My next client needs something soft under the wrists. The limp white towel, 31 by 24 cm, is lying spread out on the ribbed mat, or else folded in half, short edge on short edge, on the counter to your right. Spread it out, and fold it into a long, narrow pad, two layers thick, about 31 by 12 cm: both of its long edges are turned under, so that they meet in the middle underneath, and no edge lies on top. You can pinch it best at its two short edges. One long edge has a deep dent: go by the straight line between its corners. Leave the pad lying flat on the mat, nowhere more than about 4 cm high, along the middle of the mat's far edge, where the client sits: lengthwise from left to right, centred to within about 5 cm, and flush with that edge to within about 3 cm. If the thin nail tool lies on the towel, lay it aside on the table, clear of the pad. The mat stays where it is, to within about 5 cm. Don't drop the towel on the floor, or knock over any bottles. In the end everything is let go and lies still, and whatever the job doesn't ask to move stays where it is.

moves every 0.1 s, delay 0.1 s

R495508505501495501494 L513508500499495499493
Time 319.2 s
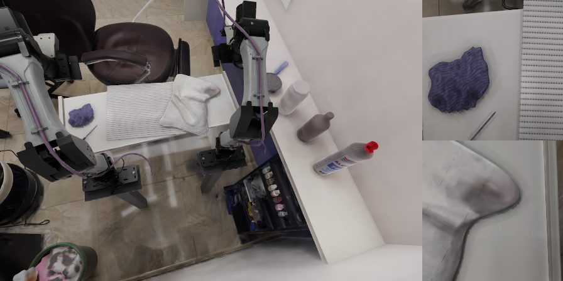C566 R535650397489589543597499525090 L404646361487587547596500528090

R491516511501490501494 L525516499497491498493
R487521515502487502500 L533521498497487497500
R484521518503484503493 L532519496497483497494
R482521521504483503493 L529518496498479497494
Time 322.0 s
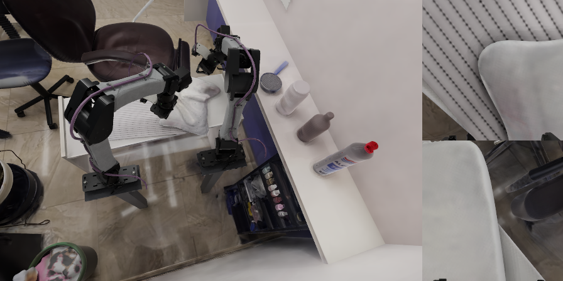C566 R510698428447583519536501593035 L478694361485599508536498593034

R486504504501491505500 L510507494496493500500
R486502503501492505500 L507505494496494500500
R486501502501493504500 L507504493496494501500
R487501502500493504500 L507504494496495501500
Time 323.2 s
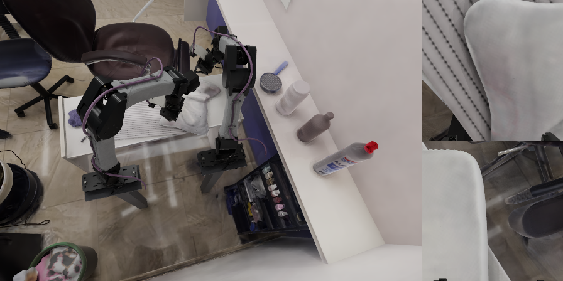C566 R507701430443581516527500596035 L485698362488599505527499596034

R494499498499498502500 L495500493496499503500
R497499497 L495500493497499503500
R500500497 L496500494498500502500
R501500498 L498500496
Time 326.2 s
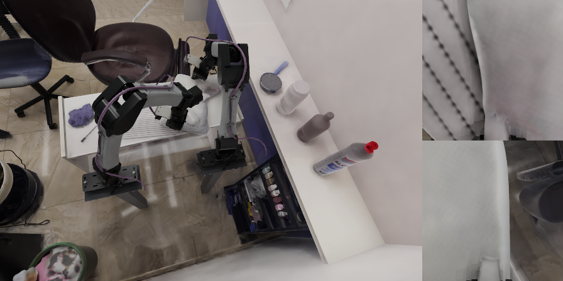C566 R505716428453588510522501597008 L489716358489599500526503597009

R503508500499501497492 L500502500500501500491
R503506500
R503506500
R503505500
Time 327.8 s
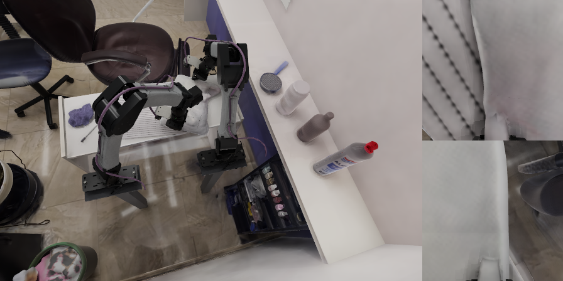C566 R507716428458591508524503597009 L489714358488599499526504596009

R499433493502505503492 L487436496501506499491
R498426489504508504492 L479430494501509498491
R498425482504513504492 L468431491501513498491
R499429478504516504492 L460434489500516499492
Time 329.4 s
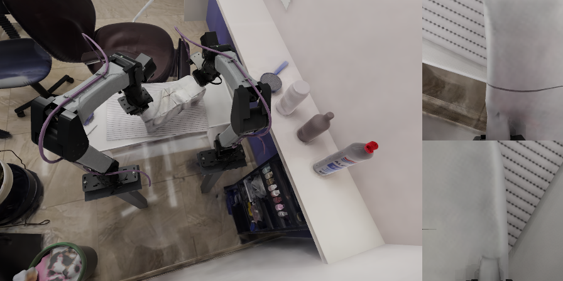C566 R512684394480593530579497561009 L454683353495600499579505561008

R494483464502521505492 L472485498503520498492
R493486467502518505492 L474486498503517498492
R493486464501519505492 L475485499503518498492
R494488465501519505492 L477485500504517498492
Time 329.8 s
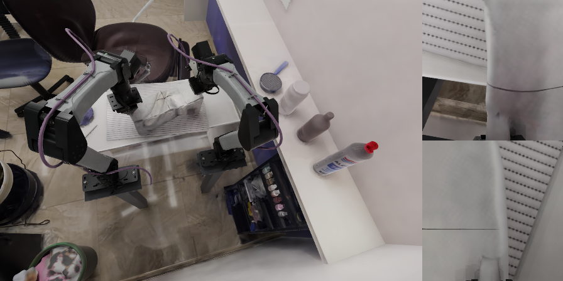C566 R511682385486593534588496547009 L447682353497600498589504546008

R493489464501519505492 L477486500503516499492
R496489475501515506492 L485486499504512499492
R497489479501513506492 L488486499504510499492
R497490481501512506492 L489486499505508499492
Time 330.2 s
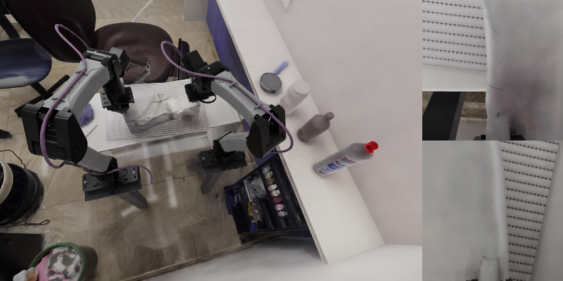C566 R509682376492593535594495534009 L442682353497600497594504533008

R495489481502511505492 L488486500504507499492
R496488484502510506492 L489486499504507499492
R497489486502509506492 L491486499504505499492
R497489488502508506492 L492486499504504499492
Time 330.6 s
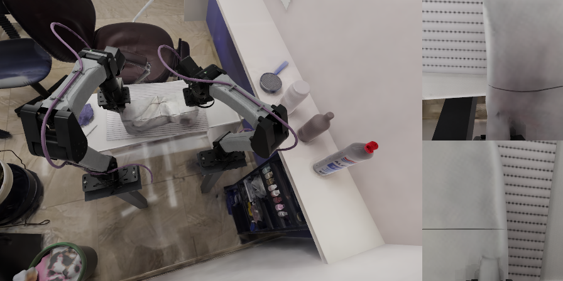C566 R508682371495594535596495527009 L439682353498600497597503525008

R497489489502507505492 L492486499504504499492
R497489490502506505492 L492485499504504499492
R497489490503506505492 L492485500504504500492
R498488493503505505492 L493485499504502500492
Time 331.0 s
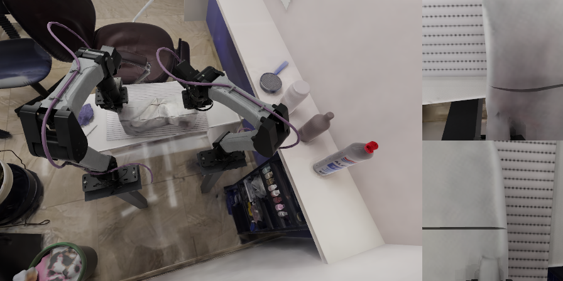C566 R508682367497594535597495522009 L437682353499600497598502521008

R499488496503504505492 L495485499504501500492
R499488499503503506492 L496485499504500500492
R499488500503502506492 L496485499504499500492
R498488500504501506492 L496485499504499500492
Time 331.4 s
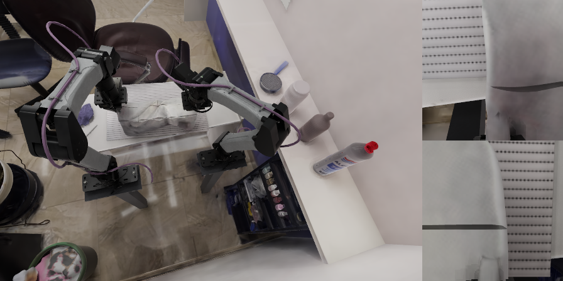C566 R508682366498594535598495519009 L437682354499600497598501520008

R498489500503500505492 L496485499504499500492
R498493501502500503492 L496486498504499501492
R497496501 L497489497503499501492
R497497501 L497494497
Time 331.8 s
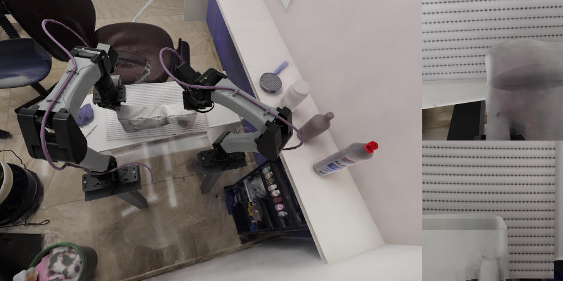C566 R508680366495593537598498518009 L437679354500600501598500519008

R498497501 L497498498
R498498501 L498500499
hold
hold
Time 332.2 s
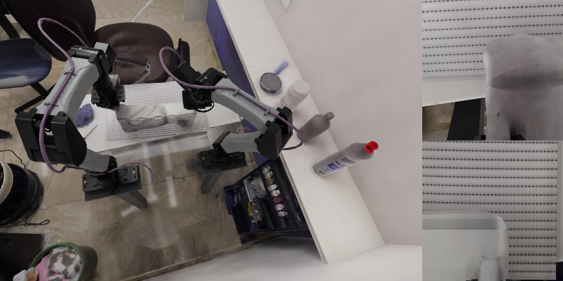C566 R507679367494593537598499518009 L437678353500600501598500520008

hold
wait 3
R499509509504500501492 L498511508503500501492
R497519517508500501492 L496520517507500502492
R496528526508500501492 L495529526508500502492
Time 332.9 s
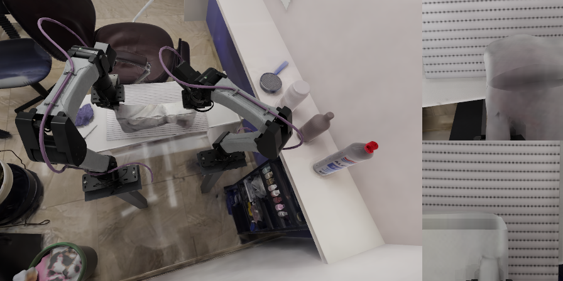C566 R506681368493592539598499519009 L436680354498600502598502520008

R496530532508500501492 L496532533508500500492
R494527539506500501492 L494531540506500500492
R493527539503499500492 L493532541503501500492
R493524536495498499492 L493528539495502498492
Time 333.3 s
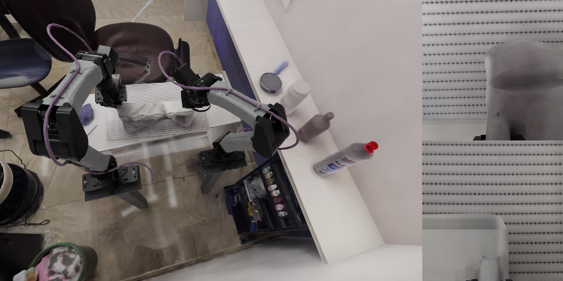C566 R505690377494590542599499517009 L434689363497600505598502522008

R493522533487497498492 L494522537489502497492
R494516533483498498492 L494516537485502496492
R493512532482497499492 L494515530482502495492
R494514528483496499492 L495516526482501495492
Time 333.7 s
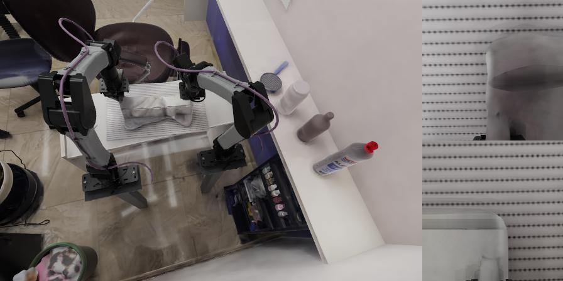C566 R503696389498596529599498515009 L431696377498600493598503521008

R495516526485496499492 L496516524484501494492
R496518526487496499492 L497517523487501494492
R496518526489497499492 L497517523489501494492
R498514515492497500492 L499513512492500495492
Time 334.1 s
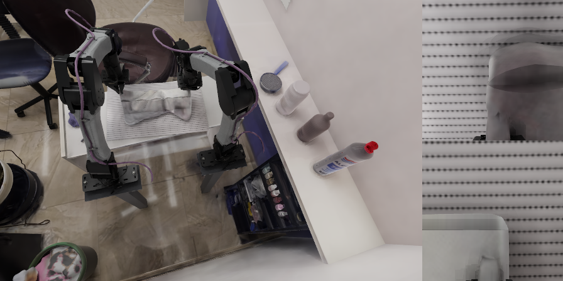C566 R500701401499598518599498517009 L429700388500598481598504520008

R499515511494497500492 L500515509494500496492
R500516508496497501492 L501516506495500496492
R500516511497498501492 L501517510497500496492
R500518509499499502492 L501520508499500496492
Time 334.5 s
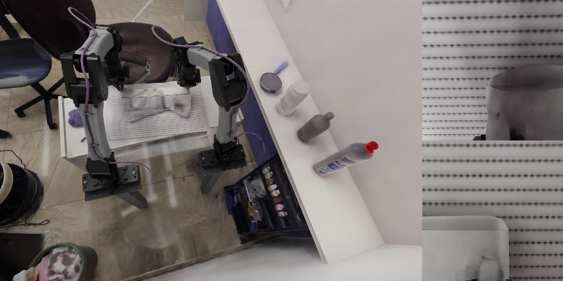C566 R499705405500599515598497518009 L428704393500598478598504520008

R500516507501499502492 L501520505501500497492
R500515506503499502492 L501518505503500497492
R501516503 L501518504503500497492
R502518501502499502492 L502517504504500497492
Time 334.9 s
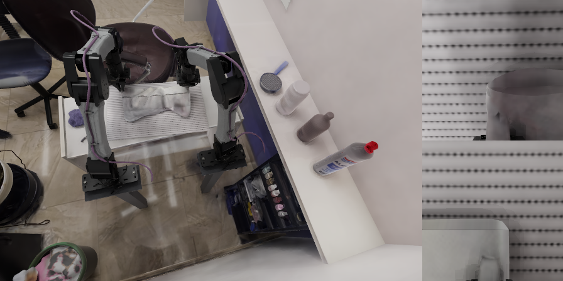C566 R498707407498598518598498518009 L428707393500598479598504520008

R502517501503499502492 L502515504506500498492
R502518500504499501492 L502514504507501498492
R502516501505499501492 L503510505508501498492
R502511501504499501492 L502502507508501498492
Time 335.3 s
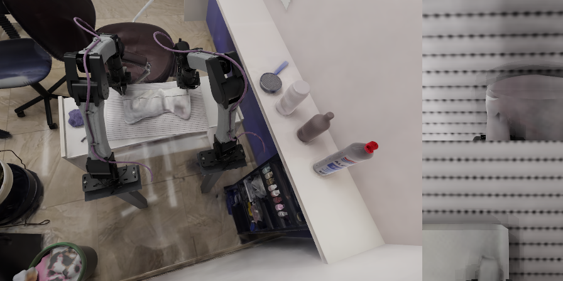C566 R498711407497598521598499518009 L428713393500598481598504520008

R503506501503499500492 L502497506507501498492
R503502502 L502496506506501498492
R503502501 L502497505505501498492
R504502501 L503497504504501498492
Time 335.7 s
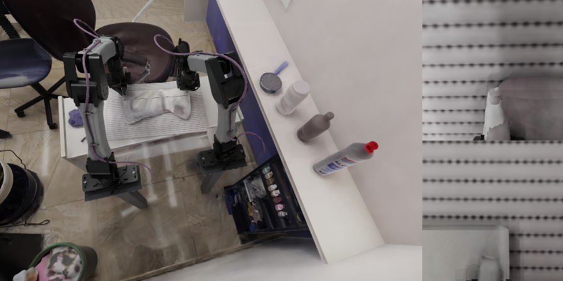C566 R498713407497598522598499518009 L428713394500599483598503520008

R503502501 L503497504504501498492
R503501500 L502497504503501498492
R502500500 L502498503503501498492
R502499500 L502499501
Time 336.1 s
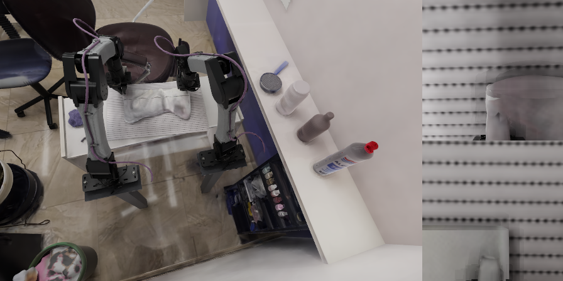C566 R499714407497597523598499519008 L428713395500599486598502520008

R501498500
R501498500
hold
hold
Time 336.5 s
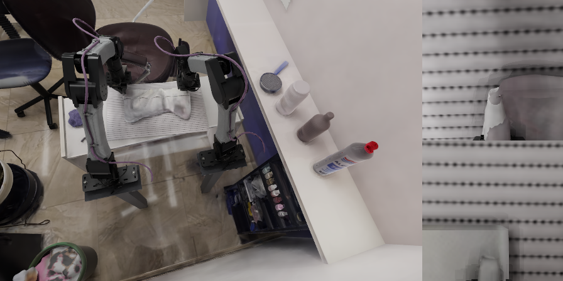C566 R499713408497597524598499519008 L428712395501599487598502519008

hold
hold
R501500499500501501520 L500501499499499500520
R501500499500501501520 L500501499499500500520
R500500499500500501516 L500501499499499500516
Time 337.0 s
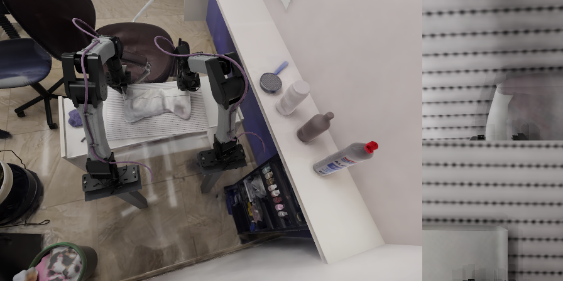C566 R500713408498597524598498519027 L428712395501599487598501519027

R497500499
R496501499
R496501499
R497494494 L502494495
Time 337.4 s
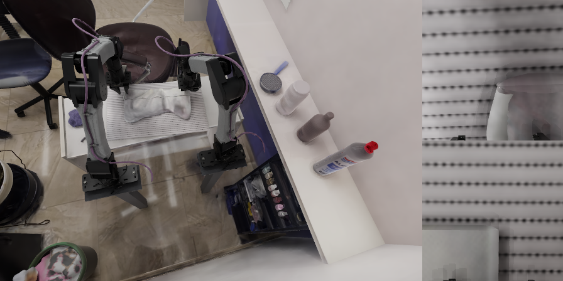C566 R500713408497597525598498519027 L428712394501599487598501519027

R498488489 L502488491501499501500
R501489484502500501500 L503489486508499502500
R502493480504501501500 L504491482516500503500
R503502476507501501500 L504496485526500505500
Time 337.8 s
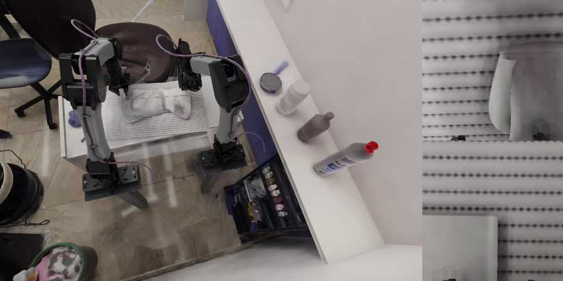C566 R501710404496596527598499519027 L428710387501599488598501519027

R501506478509501502500 L504501496533500506500
R501505483512502503500 L504504505538500507500
R500503487514503503500 L504504512541499507500
R499503490514503503500 L502502516540499506500
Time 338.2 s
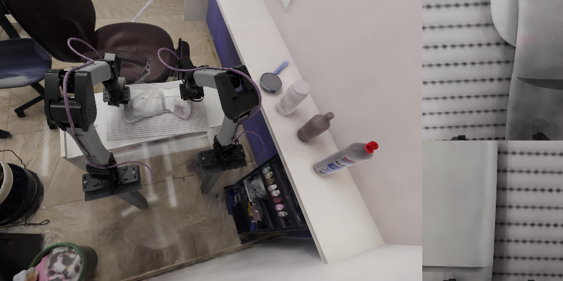C566 R503712395494594534598498520027 L430713375497599513598501518027

R498503492513503503500 L501498518538499506500
R498504499509503503500 L500498522528498505500
R497505503506503502500 L500498524520498503500
R497506505504503501500 L500499524513498502500
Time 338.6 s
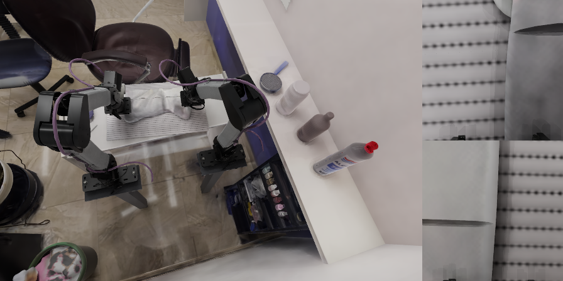C566 R504714392493590542598499520027 L431715374492593536598501518027

R497507504503502501500 L500501522511499501500
R497507503 L500501518508499501500
R498506502 L500502514506499501500
R498506502500502500473 L500502512505499501472
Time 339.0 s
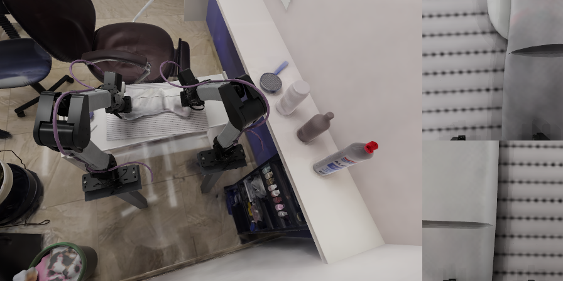C566 R503714393492589545598499519027 L430714377492591541598500519027

R498506501500502499473 L500502511505499501472
R503507501499503497488 L497503509504498502489
R504507500499502497492 L497504508503498502492
R505505501499502497492 L497503507503498502492
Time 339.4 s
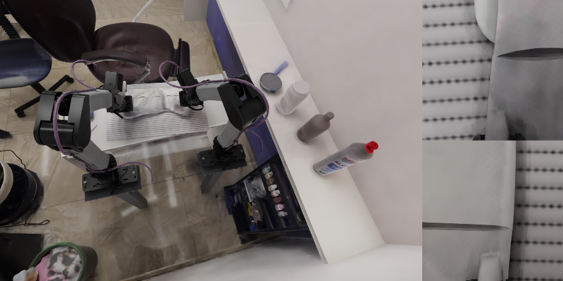C566 R502715393490589545598501519009 L432715378493590542598499518009

R504504500499501497492 L497501506503499502492
R504503499499501497492 L497500506503499502492
R504503499 L498500505502499502492
R504503499 L498500505
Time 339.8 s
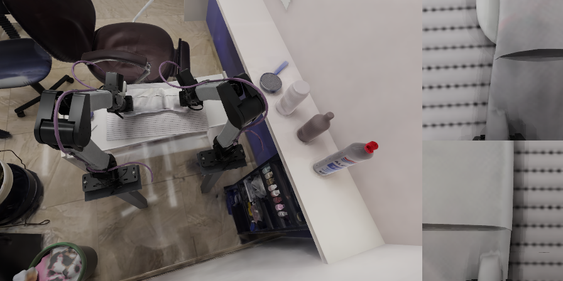C566 R502715393491589546598501518008 L432715378493590543598499518009

R503503499 L497500505
R503502498 L497500505
R503502498 L498500505
R503502498 L498500505
R503502498 L498500505
R503502498 L498500505
R503502498 L498500504
R503502498 L498500505
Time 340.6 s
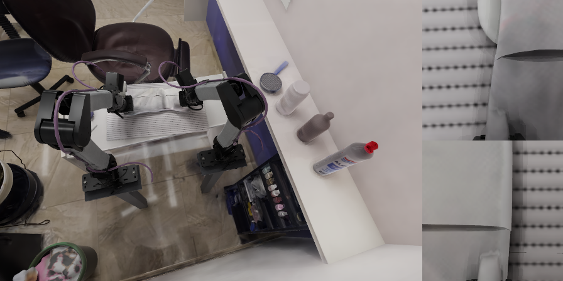C566 R502715393491589545598501517008 L432715378493590543598499519008

R503502498 L497500504
R503502498 L498500504
R503502498 L497500504
R503502498 L498500504
R503502498 L498500504
R503502498 L498500504
R502488500494499498492 L498486506496500501492
R501474503489499497492 L497472507491500500492
R499462506485499497492 L497460509486499499492
R499458505482498497492 L497454507483499498492
R496466505478497498492 L495463507479499497492
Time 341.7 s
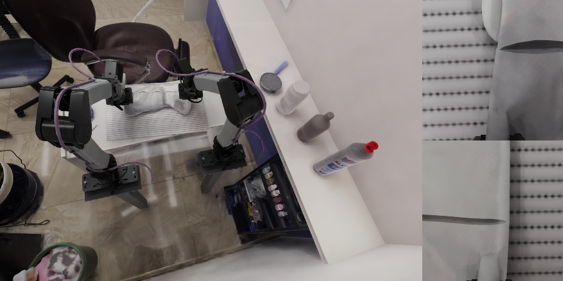C566 R501705399497592539599497515008 L431704385492592538598500520008

R495474507476496499492 L494473507476500496492
R494481512475497500492 L494480512476500496492
R493481515477497501492 L494481514477501495492
R492484516481497501492 L493485514481500496492
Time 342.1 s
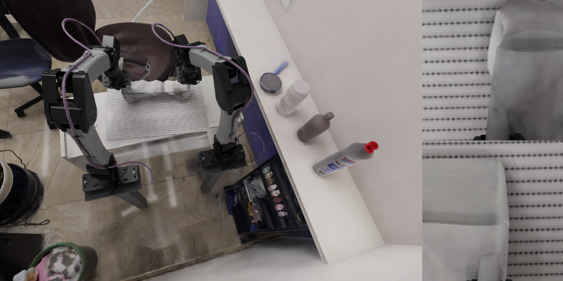C566 R499697411502598519599495516008 L429697397495598519598501520008

R493487513485497502492 L494489511484500496492
R493491508488497503492 L495493505487500497492
R495492500491498504492 L496494499490500498492
R494492501493498504492 L496493499493500498492
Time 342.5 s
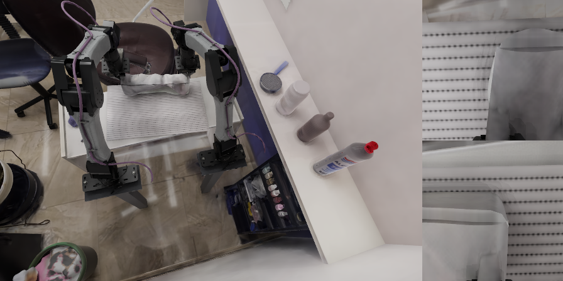C566 R498697416504599511598495518008 L428696403496599510598502520008

R494490502495499505493 L495492501494500498492
R493490506496499505493 L495491506496500498492
R493491506496499505492 L495493505496500498492
R493491505496499505492 L495493503496499498492
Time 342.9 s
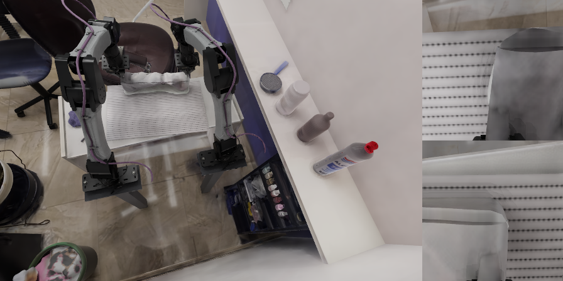C566 R498696419504600508598494518008 L428695406497600508598502519008

R493492504496499505492 L495493503496499498492
R494492503497499505492 L495493503497499498492
R494491503497499505492 L496493502497499498492
R494491501497499505492 L496494499497499499492
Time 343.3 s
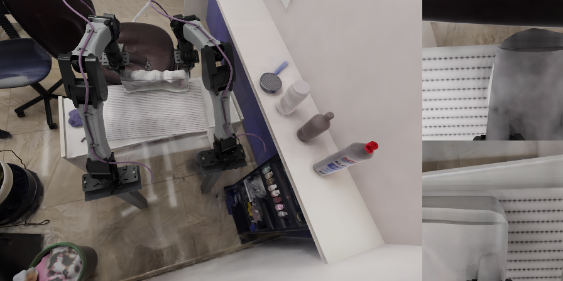C566 R497696422505600506598494518008 L427695409497600506598501519008

R494491499498499506492 L496494498
R495492496498499506492 L496494496
R494492496498500506492 L496494496
R495492496499500506492 L496494496
